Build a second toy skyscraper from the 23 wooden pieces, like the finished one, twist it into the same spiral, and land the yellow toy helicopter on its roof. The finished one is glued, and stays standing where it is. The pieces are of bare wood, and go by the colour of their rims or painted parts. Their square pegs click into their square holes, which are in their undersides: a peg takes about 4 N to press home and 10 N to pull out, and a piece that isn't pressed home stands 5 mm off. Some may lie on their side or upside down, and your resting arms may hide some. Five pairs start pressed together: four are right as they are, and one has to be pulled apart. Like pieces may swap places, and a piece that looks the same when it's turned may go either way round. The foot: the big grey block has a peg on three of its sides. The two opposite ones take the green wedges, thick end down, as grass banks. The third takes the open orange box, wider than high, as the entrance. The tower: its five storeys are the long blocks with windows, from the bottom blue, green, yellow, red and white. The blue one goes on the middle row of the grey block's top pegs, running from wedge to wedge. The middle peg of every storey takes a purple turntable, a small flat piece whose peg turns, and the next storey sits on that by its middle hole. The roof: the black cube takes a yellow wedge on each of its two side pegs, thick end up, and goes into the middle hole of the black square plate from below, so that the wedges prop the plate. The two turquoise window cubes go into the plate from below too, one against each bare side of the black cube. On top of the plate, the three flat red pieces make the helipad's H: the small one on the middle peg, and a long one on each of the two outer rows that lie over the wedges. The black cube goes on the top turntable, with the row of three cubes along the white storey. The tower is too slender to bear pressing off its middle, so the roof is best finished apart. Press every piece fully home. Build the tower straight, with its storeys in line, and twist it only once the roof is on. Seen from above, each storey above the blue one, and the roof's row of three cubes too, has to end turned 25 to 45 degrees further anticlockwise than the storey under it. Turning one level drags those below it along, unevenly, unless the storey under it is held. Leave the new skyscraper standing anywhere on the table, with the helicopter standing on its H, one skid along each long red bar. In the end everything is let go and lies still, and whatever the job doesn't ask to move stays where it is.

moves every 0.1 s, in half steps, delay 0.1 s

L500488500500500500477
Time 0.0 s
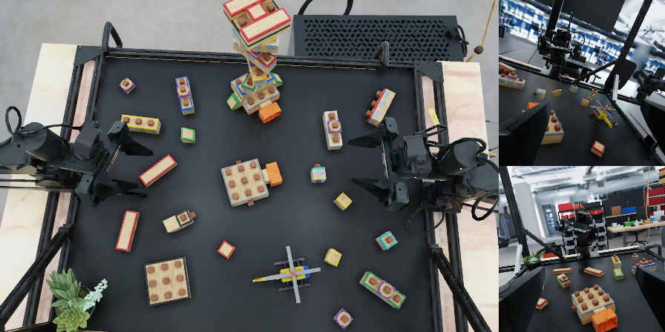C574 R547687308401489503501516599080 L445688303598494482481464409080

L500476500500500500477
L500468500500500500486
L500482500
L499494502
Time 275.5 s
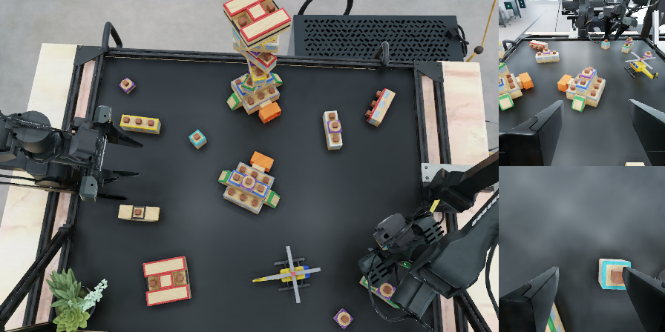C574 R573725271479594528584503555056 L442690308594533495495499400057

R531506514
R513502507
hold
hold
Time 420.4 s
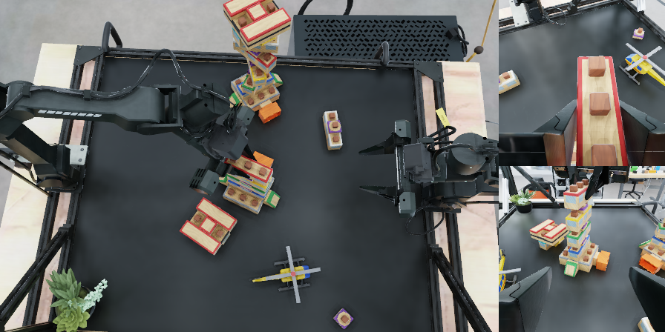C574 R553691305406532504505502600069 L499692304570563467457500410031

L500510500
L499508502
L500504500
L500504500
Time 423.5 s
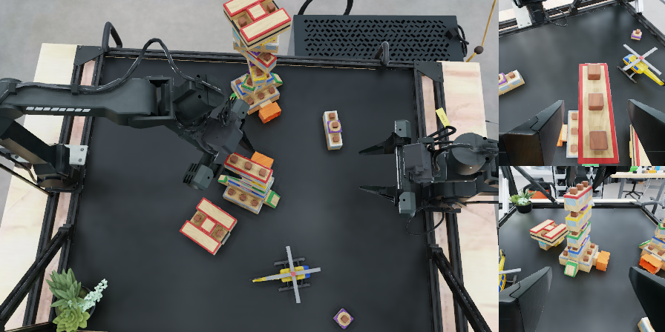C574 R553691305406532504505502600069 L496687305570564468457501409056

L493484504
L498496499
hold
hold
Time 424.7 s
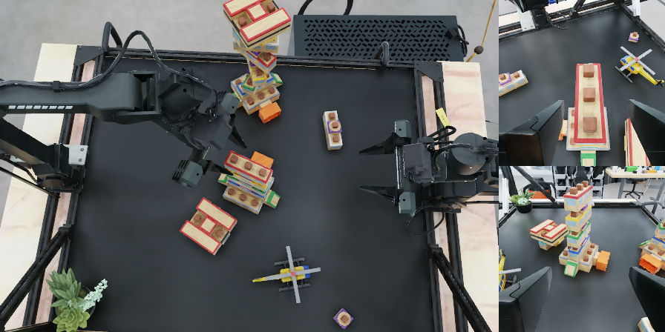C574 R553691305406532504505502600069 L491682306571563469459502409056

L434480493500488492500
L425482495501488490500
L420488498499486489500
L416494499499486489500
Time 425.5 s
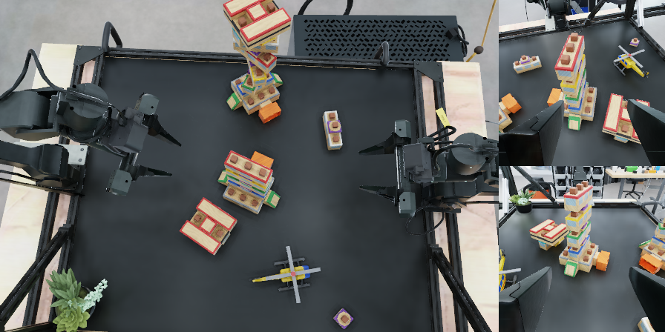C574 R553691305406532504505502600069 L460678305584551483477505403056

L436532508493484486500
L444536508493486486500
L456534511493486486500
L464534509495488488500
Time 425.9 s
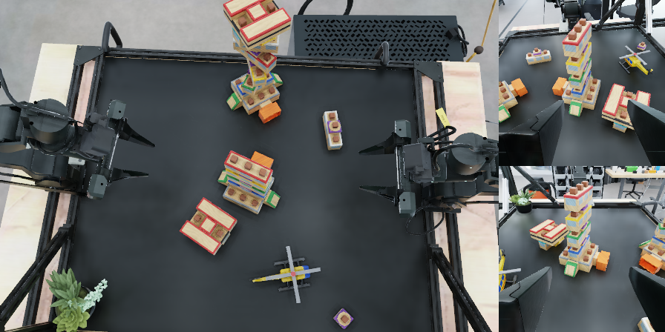C574 R553691305406532504505502600069 L448685306590542490488503401056

L473532509494490490500
L480526507494494492500
L486518505496494493500
L493512502
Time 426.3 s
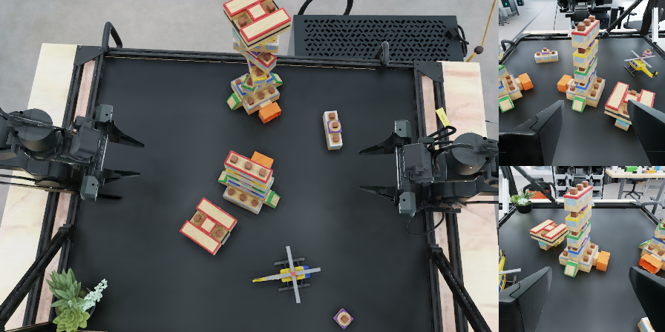C574 R553691305405532504505502600069 L442689308594534494494500400056

L498506501
hold
hold
hold
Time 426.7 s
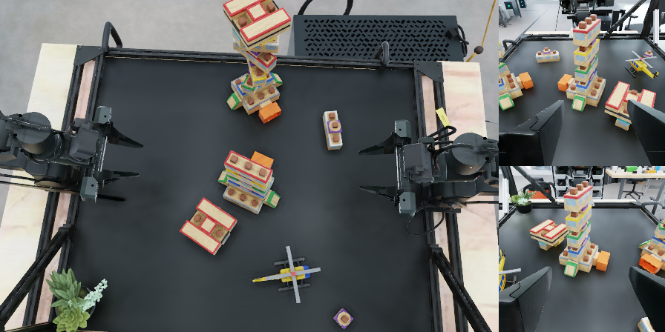C574 R553691305405532504505502600069 L442690308594533495495500400056

hold
R499502498501500498500
R493504488500496494500
R482506473498488491500
R474510456497482487500
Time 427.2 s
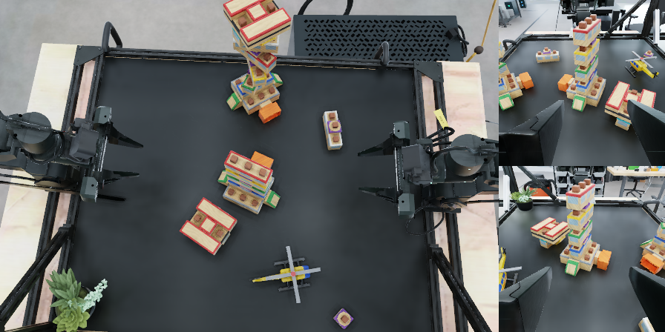C574 R552692303406535503503501600069 L442690308594533495495500400056

R470518441498476483500
R467522427499472479500
R466530415502468478500
R468540399502466476500
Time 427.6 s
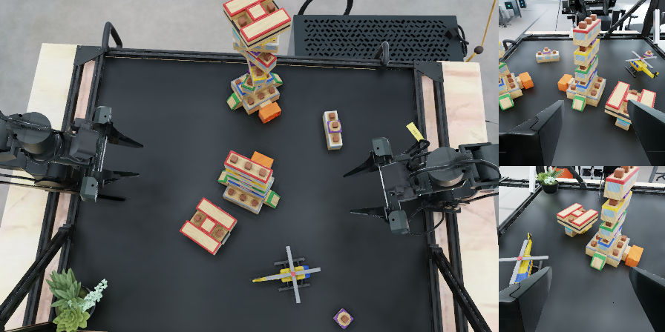C574 R546695291412546486486503599069 L442690308594533495495500400056

R473546388505464474500
R484556378507464473500
R495564375510464476500
R508570374512464476500
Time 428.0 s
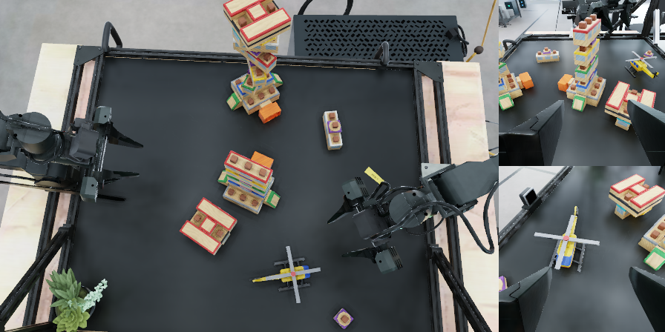C574 R542707268429563469462503592069 L442690308594533495495500400056

R521574379514466479500
R531576388513468481500
R538576400515472483500
R541568415514476487500
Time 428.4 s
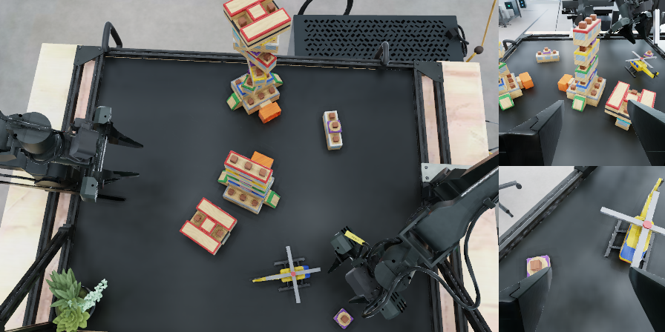C574 R547721245448576461442502581069 L442690308594533495495500400056

R538558431511480490500
R531544452508486492500
R519528474505492495500
R509512490
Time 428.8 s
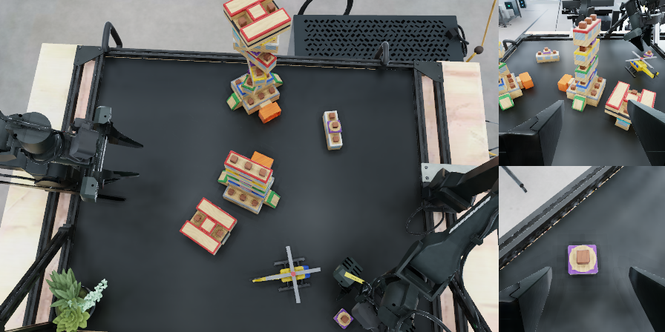C574 R553732233458582460432501574069 L442690308594533495495500400056

R502504499
hold
hold
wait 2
R497506497500498500489
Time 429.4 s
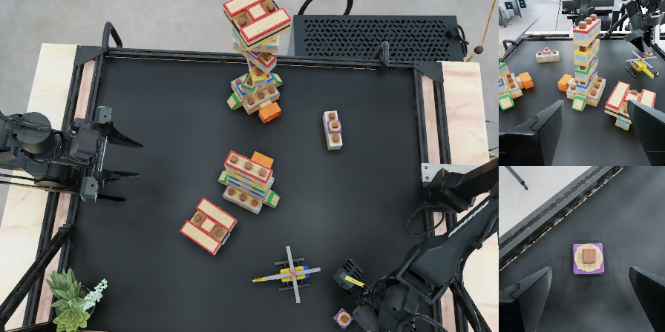C574 R554733233458582461432501573069 L442690308594533495495500400056

R496508493500498500489
R497506495500498500493
R499506496
R497506497
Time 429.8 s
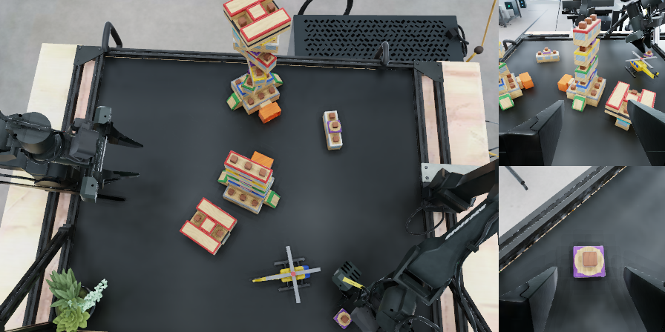C574 R553734232459582460432501573059 L442690308594533495495500400056

R495508497
R495508495
R495508495
R497508497
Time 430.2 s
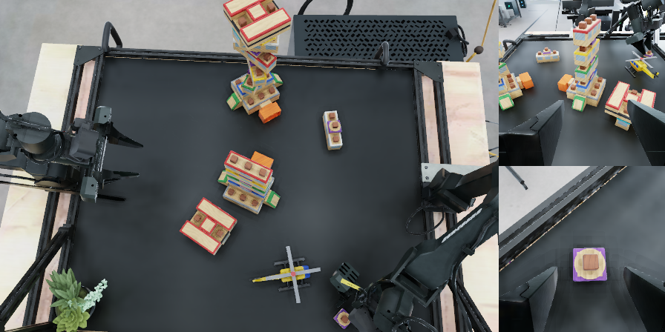C574 R552735231459582460431501573059 L442690308594533495495500400056

R495506495
R495508495
R495506495
R497508495
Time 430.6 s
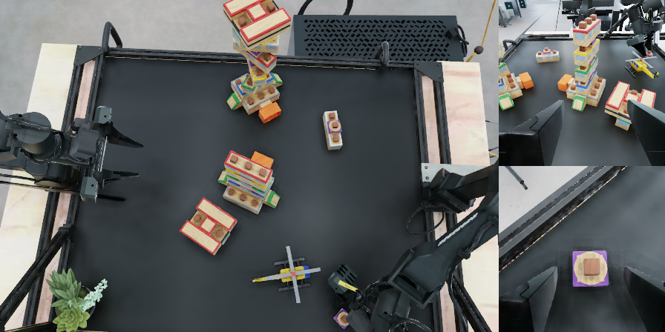C574 R552737230459582460431501573059 L442690308594533495495500400056

R495508495
R497508497
R497502497
hold
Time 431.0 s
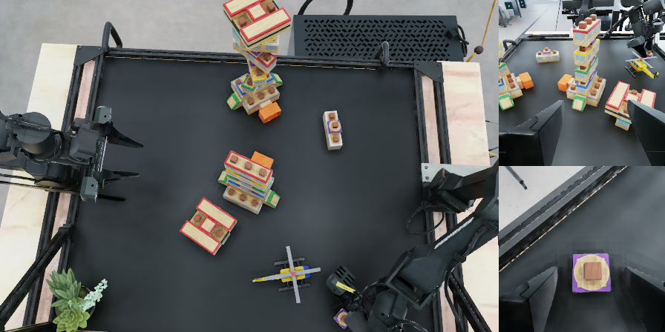C574 R551739230459582460431501573059 L442690308594533495495500400056

hold
hold
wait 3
R500500500500500500460
R502500501500500500460
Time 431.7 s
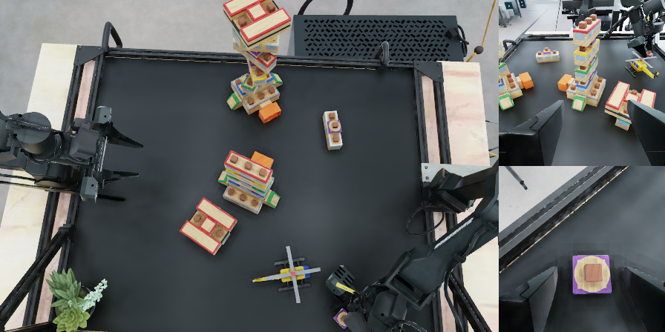C574 R551738230459582460431501573052 L442690308594533495495500400056

R500500500500500500460
R500500500500500500470
R499500502500500500470
R500498500500500500470
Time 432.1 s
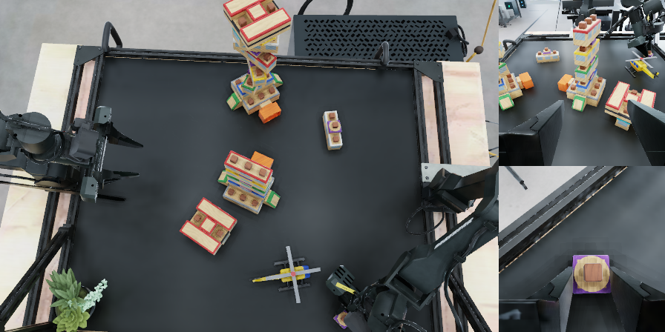C574 R551738230459582460431501573031 L442690308594533495495500400056

hold
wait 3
R505492505
R510482511
R513476512
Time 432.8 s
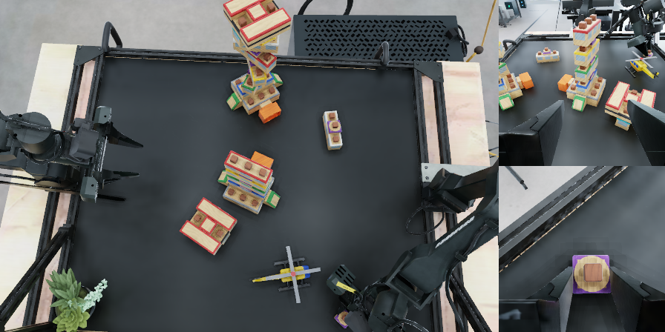C574 R551737230459582460431501573031 L442690308594533495495500400056

R513476512
R515478512
R509486506
R501494502
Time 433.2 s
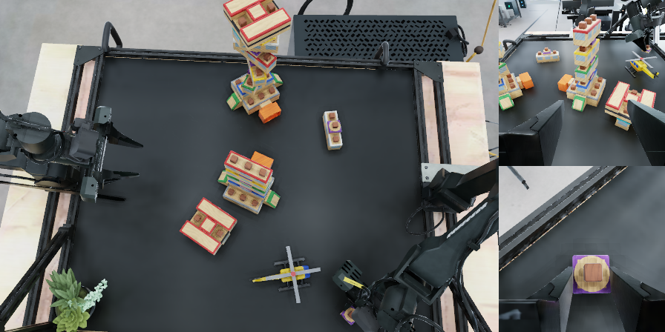C574 R554733232459582460431501572031 L442690308594533495495500400056

hold
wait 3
R496496501500502500490
R481488503500508500490
R459478506500514500490
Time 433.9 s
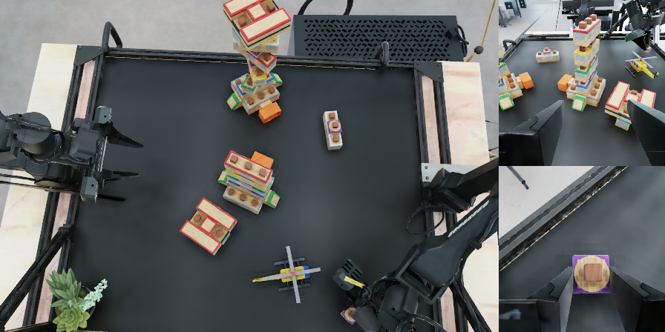C574 R553732233459582461432501573031 L442690308594533495495500400056

R439468513500522500490
R420456523500528500490
R406448535501534498490
R397438548501540498490
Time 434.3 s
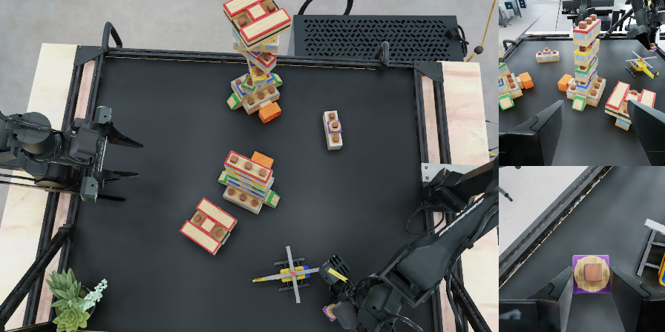C574 R540725236453582468444501583031 L442690308594533495495500400056

R393430561501544498490
R391424577500546500490
R397422593500548500490
R404418607500548500490
